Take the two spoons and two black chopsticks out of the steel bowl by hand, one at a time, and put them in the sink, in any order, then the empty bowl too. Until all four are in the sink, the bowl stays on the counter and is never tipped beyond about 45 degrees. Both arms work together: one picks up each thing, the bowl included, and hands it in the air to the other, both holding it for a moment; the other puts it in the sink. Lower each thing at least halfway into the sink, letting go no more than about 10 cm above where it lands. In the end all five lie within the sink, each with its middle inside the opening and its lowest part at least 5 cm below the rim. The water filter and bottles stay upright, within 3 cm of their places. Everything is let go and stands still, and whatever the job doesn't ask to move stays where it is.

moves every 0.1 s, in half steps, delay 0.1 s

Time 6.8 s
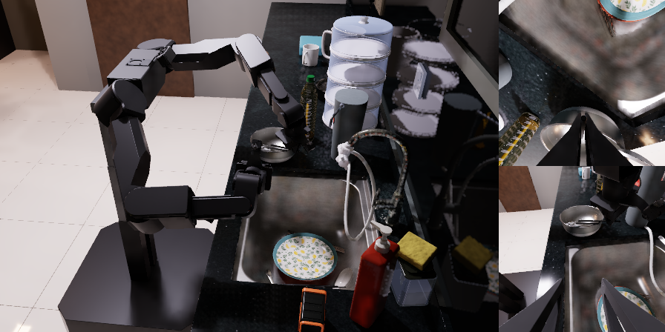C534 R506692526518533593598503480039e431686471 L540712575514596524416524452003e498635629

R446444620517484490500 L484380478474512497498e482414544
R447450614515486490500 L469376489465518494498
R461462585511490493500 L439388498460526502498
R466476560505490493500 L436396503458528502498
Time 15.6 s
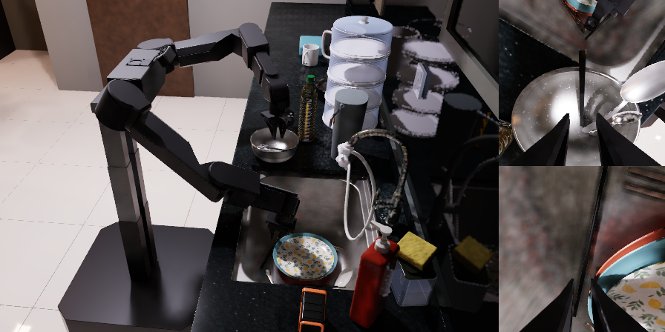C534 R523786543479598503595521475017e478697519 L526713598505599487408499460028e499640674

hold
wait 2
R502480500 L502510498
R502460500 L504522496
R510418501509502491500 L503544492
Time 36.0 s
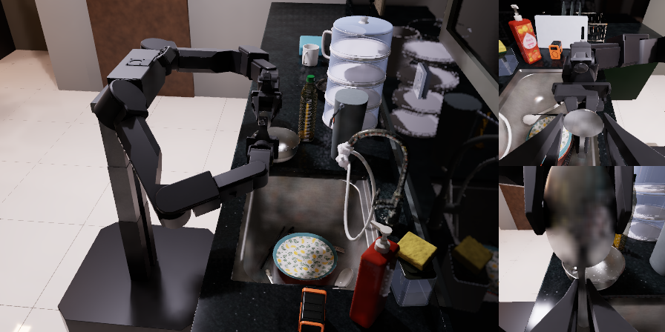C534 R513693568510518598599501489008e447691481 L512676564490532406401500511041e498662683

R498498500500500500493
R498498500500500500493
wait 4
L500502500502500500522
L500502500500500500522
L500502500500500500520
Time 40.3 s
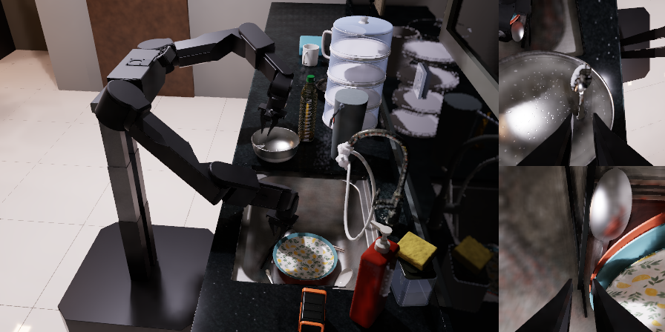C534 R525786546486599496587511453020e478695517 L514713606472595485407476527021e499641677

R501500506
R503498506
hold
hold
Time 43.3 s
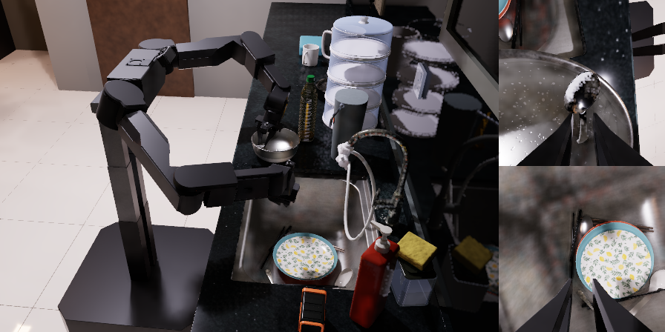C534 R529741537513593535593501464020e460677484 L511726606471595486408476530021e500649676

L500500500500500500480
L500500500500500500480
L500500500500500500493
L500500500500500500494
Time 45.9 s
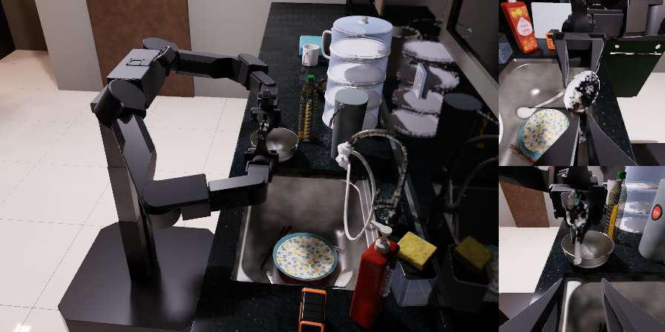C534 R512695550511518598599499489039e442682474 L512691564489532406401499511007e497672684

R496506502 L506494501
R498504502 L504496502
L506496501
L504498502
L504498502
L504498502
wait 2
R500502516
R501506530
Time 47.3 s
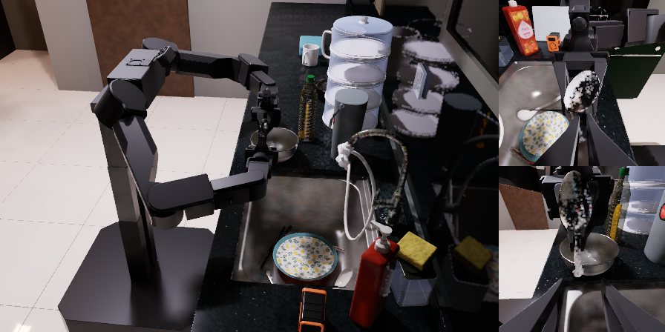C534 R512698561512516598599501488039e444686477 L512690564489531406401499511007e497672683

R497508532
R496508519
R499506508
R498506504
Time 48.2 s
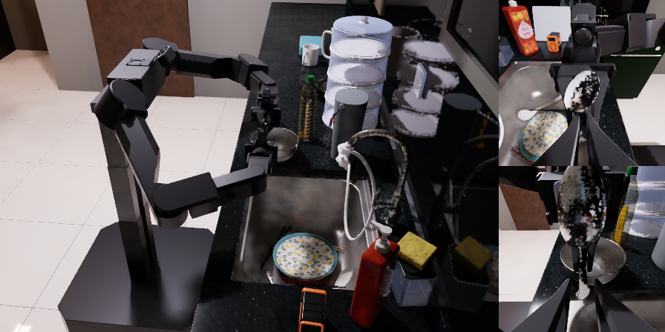C534 R512699567511516598599501489019e447689479 L512690564489531406401499511007e497672683

R498504500498500500487
R498502500498500500487
R498502500498500500487
hold
hold
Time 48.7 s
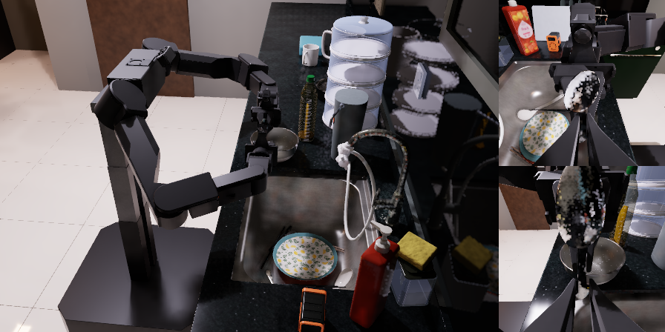C534 R512699567511517598599501489014e447689479 L512691564489531406401499511007e497672684

hold
hold
L500500500500500500534
L500500498500500500534
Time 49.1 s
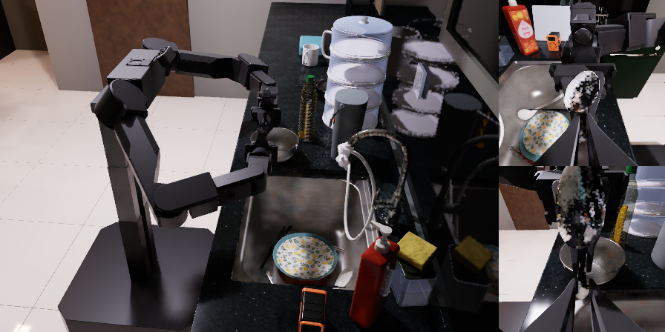C534 R512699567511517598599501489014e447689479 L512691564489531406401499511011e497672684

L500500500500500498526
R508492495 L498502500500500500506
R508494495
R506494495
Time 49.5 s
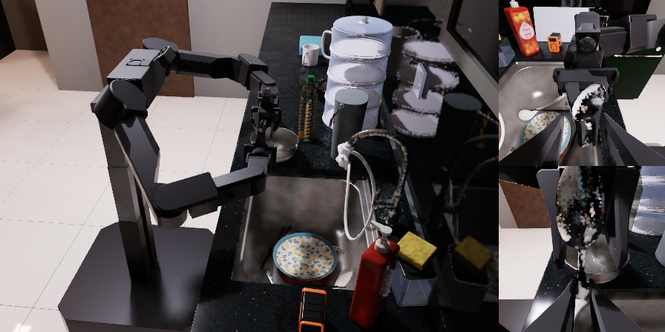C534 R511700568510518598599501490014e447689479 L512690564490531405401499510040e497672684

R506494495
R504504483498502500490 L501498514
R505512469492502503490 L503492526
R512532436481508508490 L501490552506500497500
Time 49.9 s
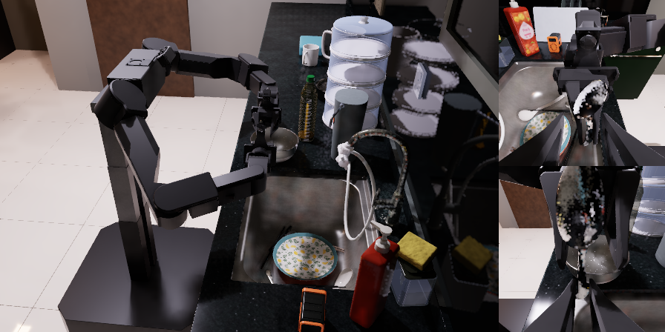C534 R511700567509519598600501491014e446688479 L512690565490531405401499511040e497671685

R517546412471512513490 L500488578512498495500
R528552419463514516490 L491496587523496492500
R538554438461516516490 L476510583533498489500
R541556466459514516490 L461522574539500486500e473468551
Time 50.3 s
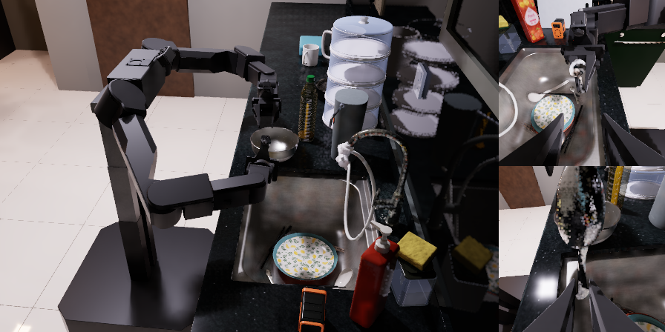C534 R513711553513541590598507483014e445682476 L513690580494543410400503508040e493666695

R540560478458512518490 L459532571545500487500e474472543
R541556488458512518490 L459534571543500488500
R542556496458510518490 L463532570543500486500
R540556494460510520490 L464544576545498485500
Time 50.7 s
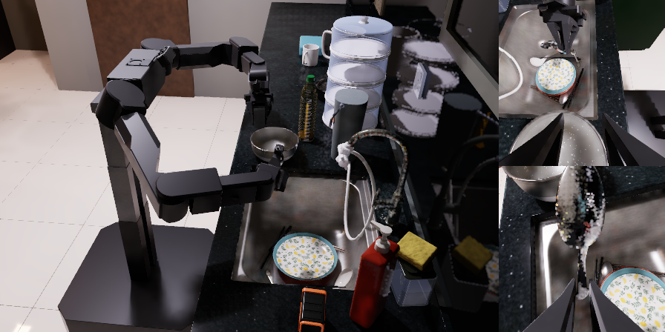C534 R521725547514570570594513469014e451677478 L508696594502569428401510507040e488660704

R543556491458512520490 L461552574545498485500
R538564494460512518490 L459550571543500488500
R532570501461510516490 L462544564539502490500
R517592508461508516490 L471532547527502491500e491502511
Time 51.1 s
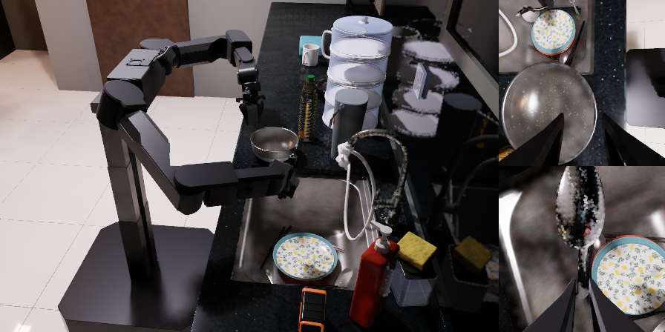C534 R528738544507589545589515457014e461677486 L503705609512588453402518508040e485655708

R508606517463510516490 L479522532517500494500e493508509
R497620524466508518490 L483514514508500499500
R483636528466508520490 L488508505
R476640525468508519490 L492506503
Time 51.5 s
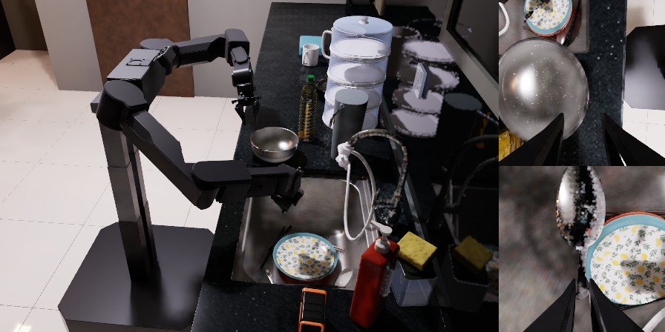C534 R531757547501598519584510447014e470682497 L501708614516592463403521510040e484655709

R478630522472506517490 L494508503
R487606511479506512490 L494506503
R488588503487506509490 L494506503
R489562493492504505490 L494506503
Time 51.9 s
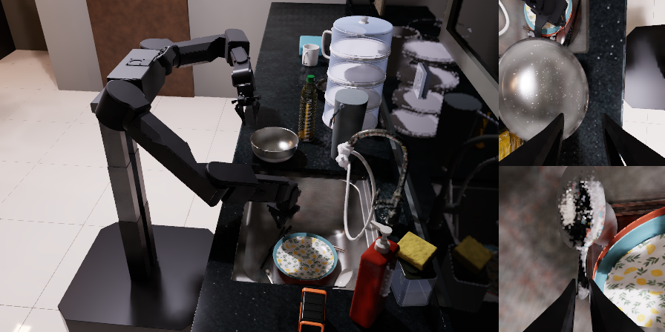C534 R528779552493600503581508442014e476692511 L501708614516592463403521510040e484655709

R491542489496502504490 L496504502
R491522493498500502514 L498504502
R496514498498502502514
R492510505498500502512
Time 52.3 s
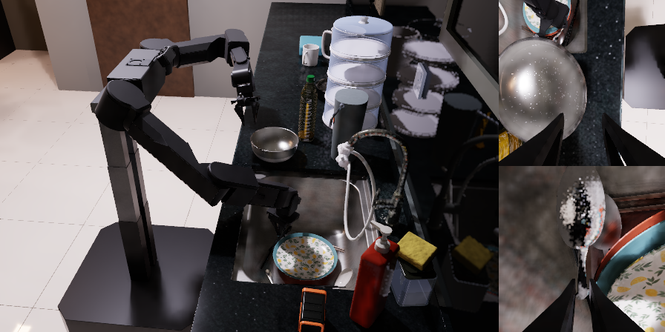C534 R528785550492600502580507441019e477694515 L500708615516592463403521511040e484655710

R492510505
R490510505
R491510507
R490510505
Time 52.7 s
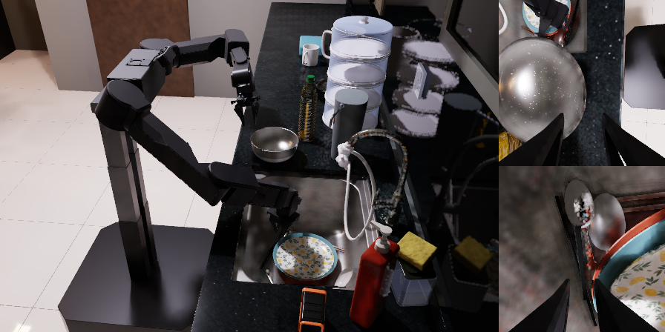C534 R528785550492600501580507441026e477694515 L500708615516592463403521511040e484655710

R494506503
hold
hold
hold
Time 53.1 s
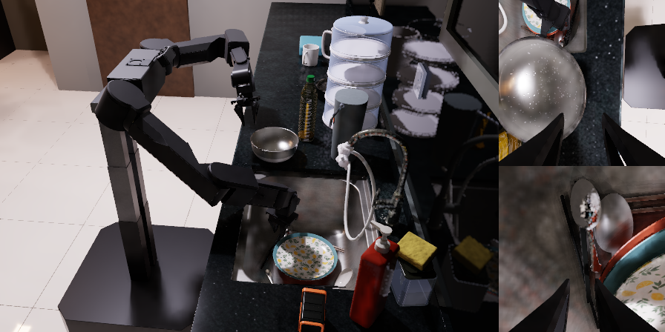C534 R527786551491600501580508441026e477695515 L500708615516592464403521511040e484655709

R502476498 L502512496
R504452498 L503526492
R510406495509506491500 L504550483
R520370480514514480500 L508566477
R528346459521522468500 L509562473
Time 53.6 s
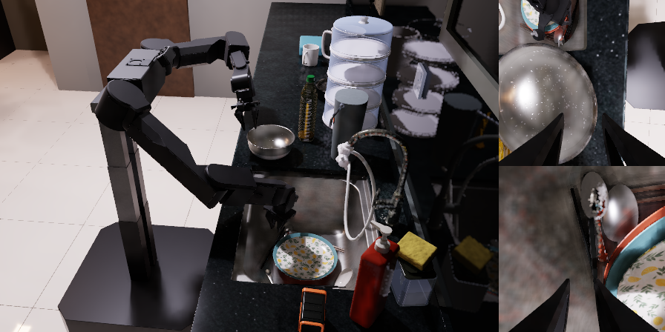C534 R525779550491600502578508438026e474693509 L501715614517592464403522510040e484658709

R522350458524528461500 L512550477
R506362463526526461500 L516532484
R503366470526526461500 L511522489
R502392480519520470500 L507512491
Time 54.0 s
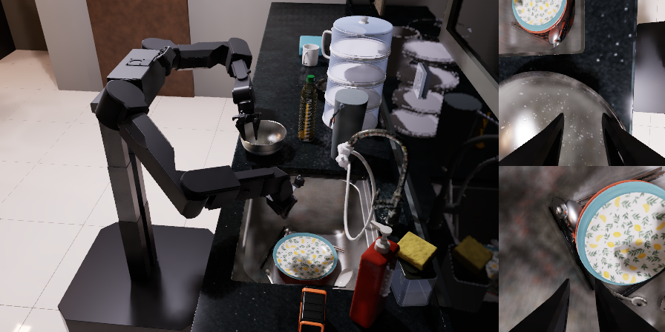C534 R529753540517597515562501422026e461684488 L501723611516592464403521511040e487664705

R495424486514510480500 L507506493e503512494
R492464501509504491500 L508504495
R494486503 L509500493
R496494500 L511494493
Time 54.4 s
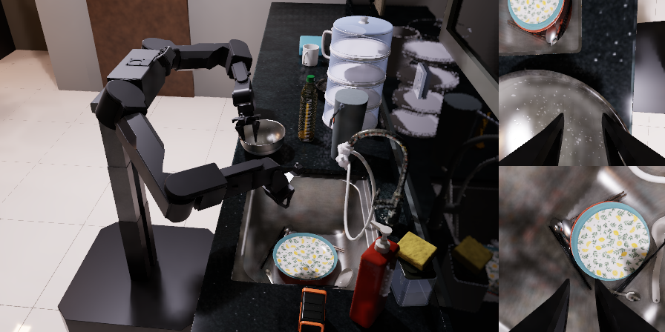C534 R529741537530593520556500417026e454681481 L501725611515592464403520511040e487665704

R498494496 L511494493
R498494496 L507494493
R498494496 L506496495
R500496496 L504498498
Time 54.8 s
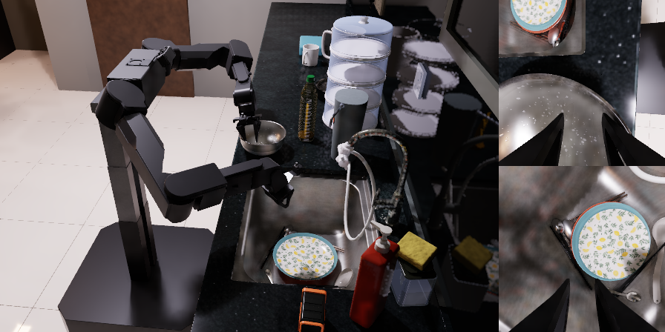C534 R529741537530593521556500417026e454681481 L502725610516592464403520510040e487666704

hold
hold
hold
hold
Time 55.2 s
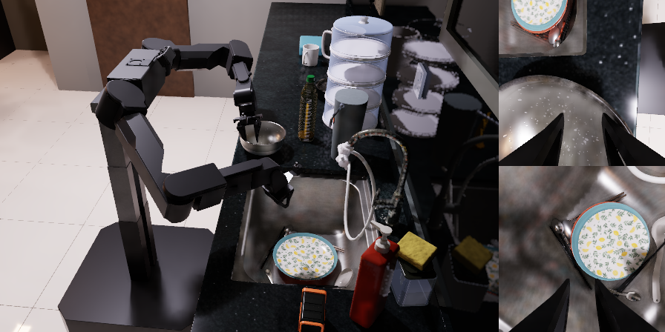C534 R529740537531593521556500417026e453681480 L502725610516592464403521510040e487665704

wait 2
L500486504
L501474508
L498452520
L495434529
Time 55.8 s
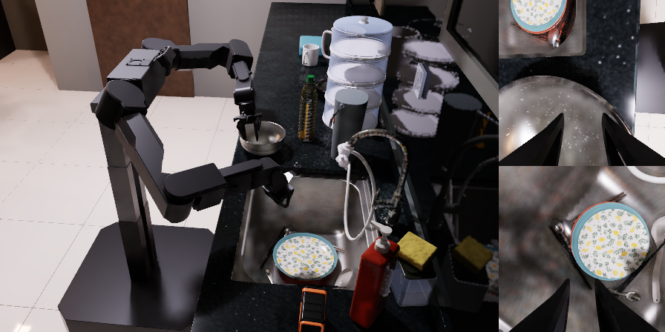C534 R529740537531593521555500417026e453681480 L502723610515592464403520511040e487664705

L474446545
L451468551
L429492554
L427504550
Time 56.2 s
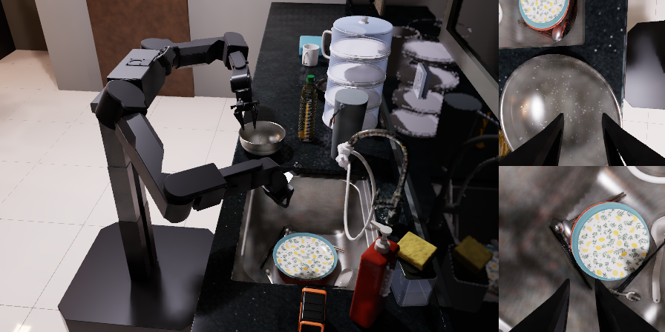C534 R529740537531593521555500417026e453681480 L499714618517592464403522509040e481659712

L445526530e467526534
L463544510e485540512
L481548494
L490542485
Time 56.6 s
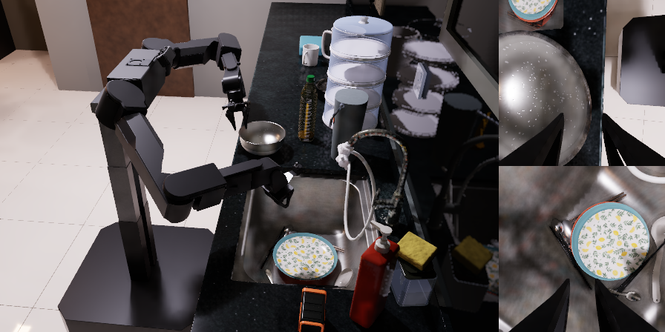C534 R529740537531593521555500417026e453681480 L491719624517592465403522509040e476663718

L495532486
L495528494
L498518502
L496512504
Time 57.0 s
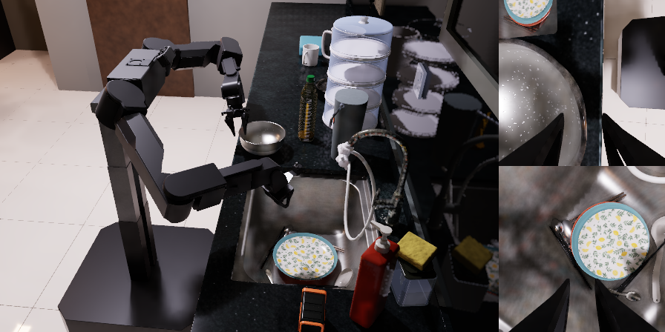C534 R529740537531593521555500417026e453681480 L491723621517592463403522510040e477667716

L494510505
L494510505
L494510505
L494510505
L496506502
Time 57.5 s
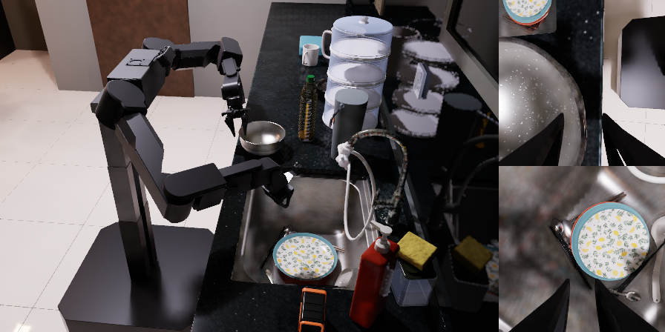C534 R529740537531593521555500417026e453681480 L491724621516592464403521510040e478667716

L498504502
hold
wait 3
L500500500500500500461
L500500500500500500461
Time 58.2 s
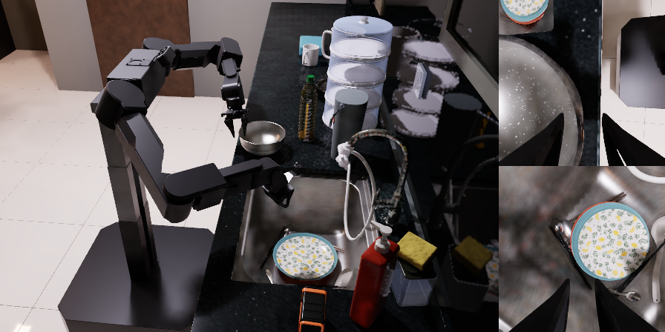C534 R529740537531593521555500417026e453681480 L490725621516592464403521510032e478667716

L500500500500500500477
L500500500500500500495
L500500500500500502495
L500500500500500500495
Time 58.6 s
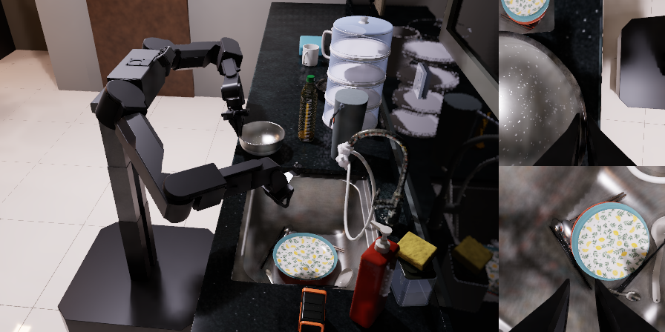C534 R529740537531593521555500417026e453681480 L491724621516592464403521510006e478667716

R498482504502500502514 L502490502
R499464506504502502514 L500482500
R503416514508502499508 L503462490
R506380521512504501500 L504446477
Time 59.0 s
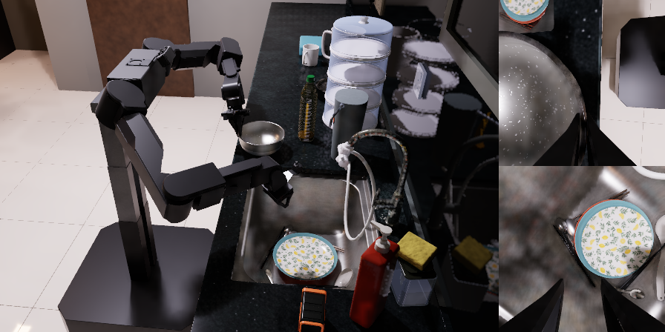C534 R527738538527594523554505416039e453680480 L490724621515592465402519510006e478667715

R517344524514506495500 L516442442
R515338529515504492500 L521446407495506494495
R509350527516504494500 L522456379494506497495
R508360523514504497500 L535464374496502496495
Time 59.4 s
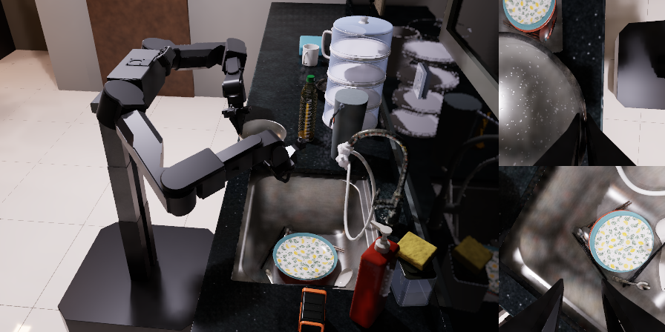C534 R527713542525591532549516414039e453672479 L492717611514593466402519511006e486665705

R508392519510502495500e510436499 L537466373
R508420517505500493500e508438499 L539466371
R501462506 L538466379
R500488498 L537468388
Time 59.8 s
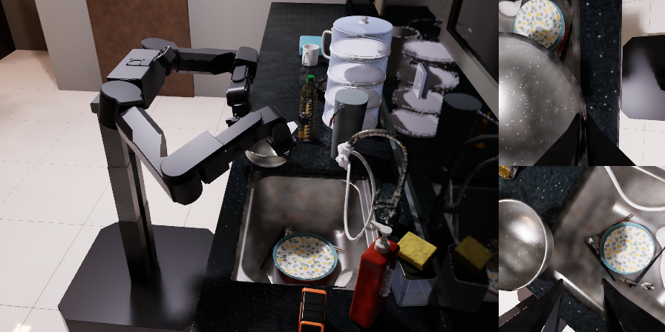C534 R529695546527588538547522415039e455663478 L497714587514593465403519512006e498665682

L532470418496496496495
R500494500e500468498 L524474445e513460448
R500494500e500468498 L513478474e506462477
R503488494 L514482495
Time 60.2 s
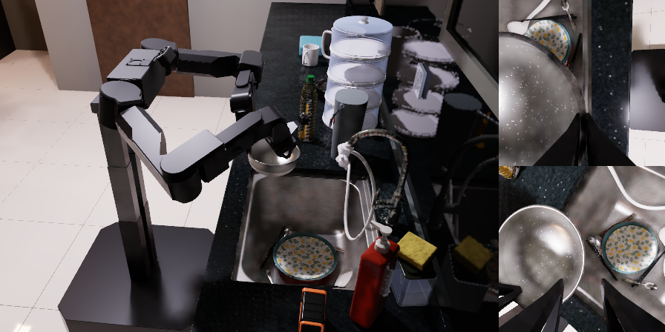C534 R528695546526589538547523415039e455661478 L500712572514592464403519511006e502663668

R504488500 L506490497
R502494504 L504490498
R502494504 L504490498
R500496502 L504490498
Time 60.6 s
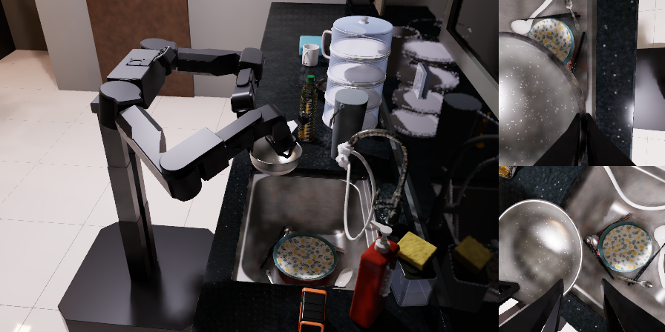C534 R528694545527589537547521414039e455660478 L501711572515592464403520511006e503660667

L504492500
R498504500 L504492500
L502492498
L502494498
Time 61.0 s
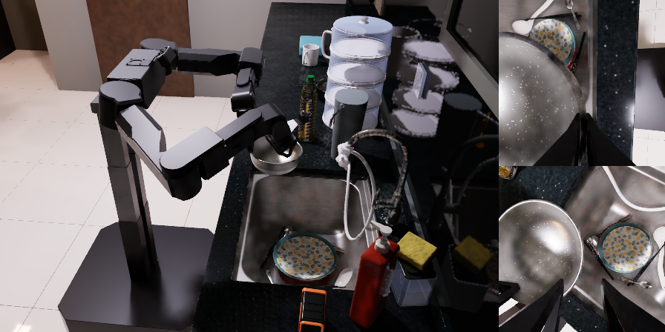C534 R528694545527589537547521414039e455659478 L502711572516592464403521511006e503660667

L500496500
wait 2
R505514506
R511528511
R519556524
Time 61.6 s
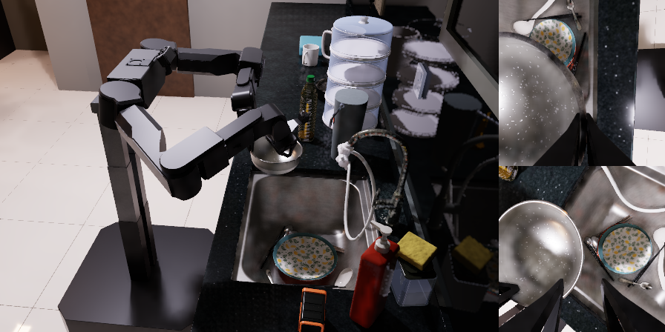C534 R529694546528588537547521414039e455659479 L502710572516592464403521510006e503660667

R526578536
R518588538501498508500e535528529
R513578531501500506500e529524523
R509548513
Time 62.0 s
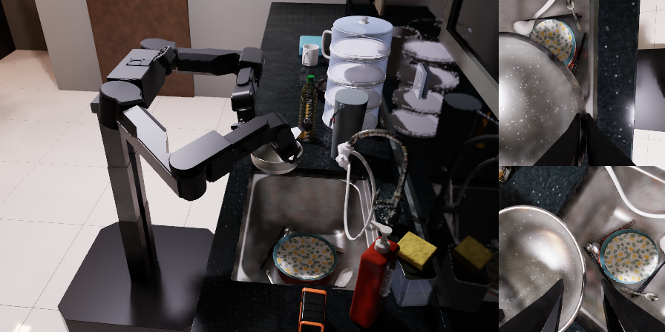C534 R533704551529588537548520415039e459662482 L502710572516592464403521510006e503660667

R505536512
R501526510
R499524508
R499522508
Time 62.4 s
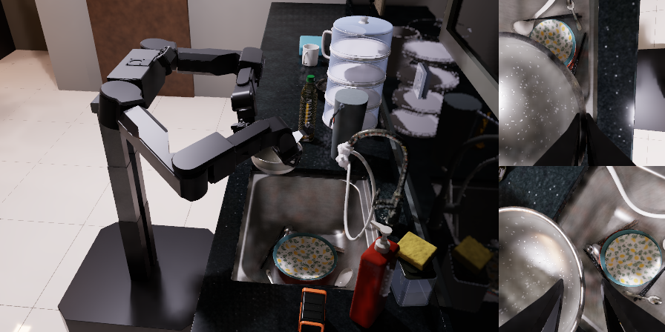C534 R534707552529588538547521414039e461663483 L502710572516592464403521510006e503660667

R499522508
R499522508498498504461
R499514506500498504461
R500506502500500502476
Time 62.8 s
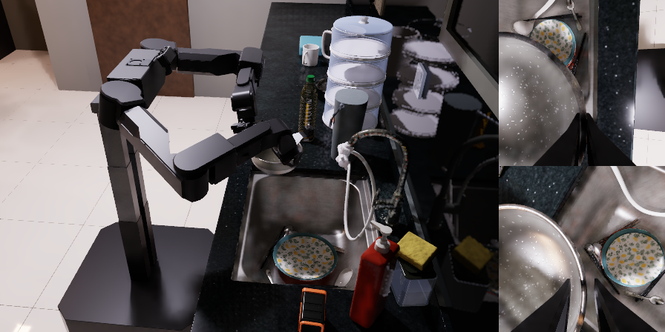C534 R534709553528588537547521414015e461664483 L502710572516592464403521510006e503660667

R500502500500500500495
R498502502500500500495
R498502500500500500495
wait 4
L500500500500500500535
L500500498500500500535
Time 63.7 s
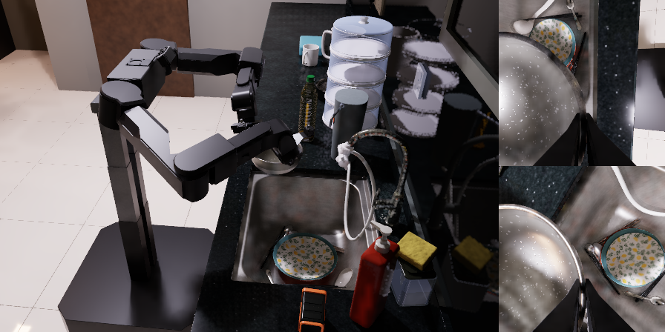C534 R534710553528588537547521414006e462664484 L502710572516592464403521510010e503660667

L500502500500500500527
R504488500 L500504500500500502507
R506486499 L500504500
R504488500 L498504500
